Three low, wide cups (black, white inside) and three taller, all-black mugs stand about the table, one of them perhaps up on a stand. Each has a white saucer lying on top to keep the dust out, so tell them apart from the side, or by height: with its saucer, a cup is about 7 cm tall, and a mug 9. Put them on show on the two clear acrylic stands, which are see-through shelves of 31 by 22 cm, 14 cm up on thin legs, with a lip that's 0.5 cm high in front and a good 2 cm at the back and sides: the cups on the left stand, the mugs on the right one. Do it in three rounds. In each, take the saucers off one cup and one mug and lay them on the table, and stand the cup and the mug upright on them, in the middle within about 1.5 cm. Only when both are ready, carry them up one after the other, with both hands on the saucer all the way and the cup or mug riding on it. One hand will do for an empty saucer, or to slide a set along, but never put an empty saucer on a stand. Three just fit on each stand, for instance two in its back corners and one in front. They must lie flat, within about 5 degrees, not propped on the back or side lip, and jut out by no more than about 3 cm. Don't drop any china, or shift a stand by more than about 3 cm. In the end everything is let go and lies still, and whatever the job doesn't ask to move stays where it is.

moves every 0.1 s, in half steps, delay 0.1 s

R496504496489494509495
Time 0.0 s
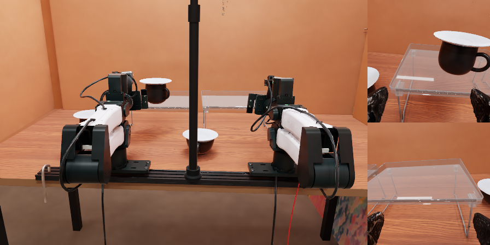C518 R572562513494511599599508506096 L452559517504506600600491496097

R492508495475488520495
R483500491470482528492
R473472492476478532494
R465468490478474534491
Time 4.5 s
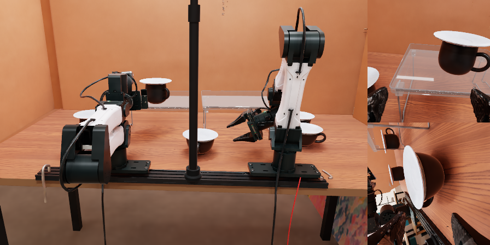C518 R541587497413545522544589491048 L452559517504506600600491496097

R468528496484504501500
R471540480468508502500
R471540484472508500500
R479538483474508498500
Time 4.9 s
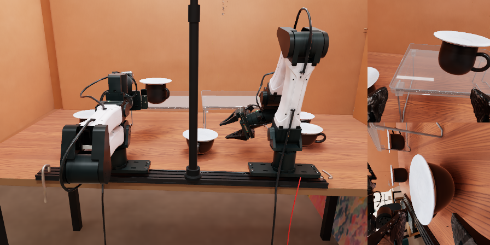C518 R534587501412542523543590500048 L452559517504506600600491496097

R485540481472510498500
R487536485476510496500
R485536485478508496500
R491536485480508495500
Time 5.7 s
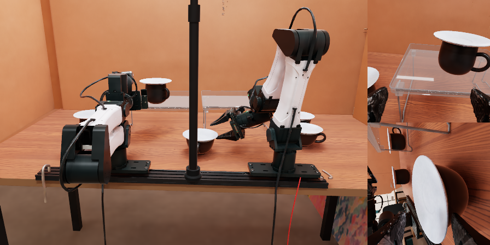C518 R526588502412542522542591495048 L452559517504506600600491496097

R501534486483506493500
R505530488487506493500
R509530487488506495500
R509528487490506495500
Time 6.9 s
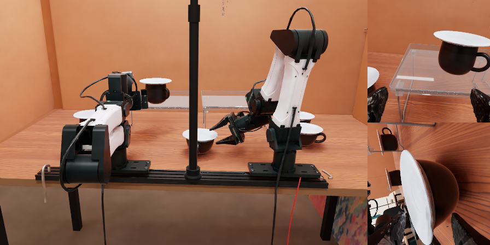C518 R526592500414546521544589487048 L452559517504506600600491496097

R500500500500500500460
R500500500500500500460
R500500500500500500476
R498498500500498500494
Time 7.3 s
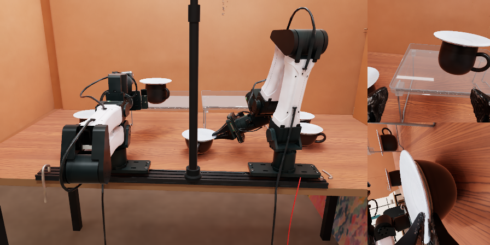C518 R526592500414546521544589487006 L452559517504506600600491496097

hold
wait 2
R502470502
R504438502
R515418507512510505497
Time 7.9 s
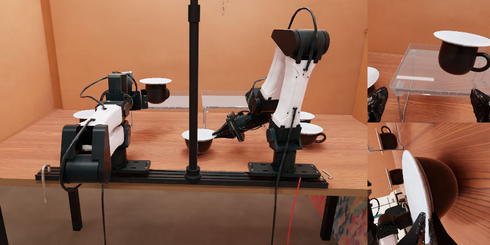C518 R526591498414548518545588482005 L452559517504506600600491496097

R521402521525518514497
R540408523524528522497
R557432508514532525497
R568462497504530526497
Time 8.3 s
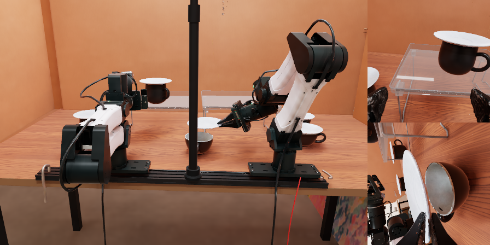C518 R532580501416543533540590484004 L452559517504506600600491496097

R570474491504524524497
R568480493505518518497
R564480496515512511497
R562482504520506503497
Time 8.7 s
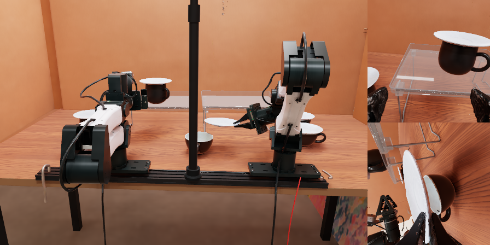C518 R546582499422541547527590466004 L452559517504506600600491496097

R565476518528504496497
R568484525531502486497
R568496527531502478497
R560516526526500470497
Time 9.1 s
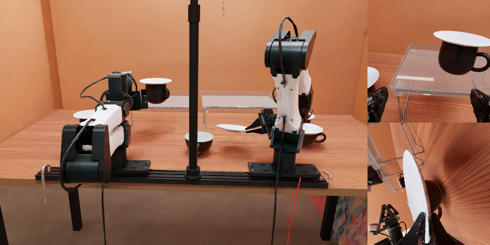C518 R556586497426545550523587457004 L452559517504506600600491496097

R554534520520500467497
R543548515512502469497
R533558508506502476497
R516564499501502488497
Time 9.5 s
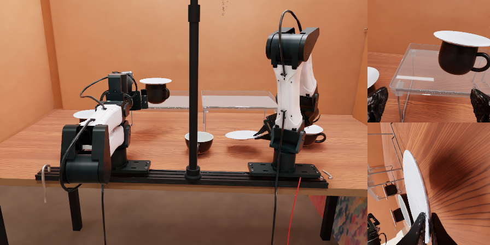C518 R565594500435554553538584461004 L452559517504506600600491496097

R504566498
R500552500504502502508
R496538500504500506500
R496524496
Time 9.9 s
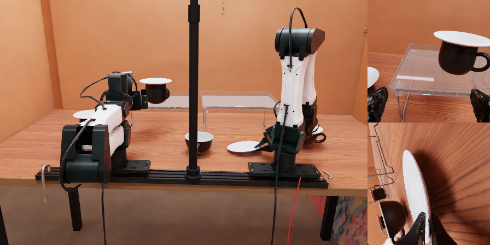C518 R566604500437556554541583462005 L452559517504506600600491496097

R499516492
R501514490
R501512490
R501512490498502496514
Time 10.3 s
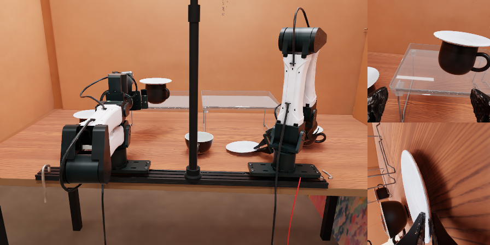C518 R566605501436554555539584463005 L452559517504506600600491496097

R501512490
R504504498502502498496
R504500504504502498490
R502498504
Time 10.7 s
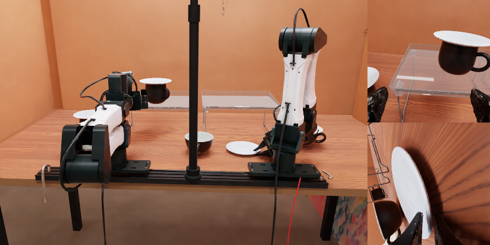C518 R566607499437557554541582461009 L452559517504506600600491496097

R502496504
R502498504
R502498504
R504494500500500502505
R508492495500500502505
